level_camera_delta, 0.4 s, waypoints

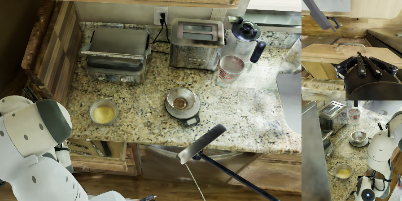R -425 1113 330, 7 98 18, -99 6 8, 1. Camera 1040, -1 86 51, 100 1 0

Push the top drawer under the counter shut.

R509500565520499499499
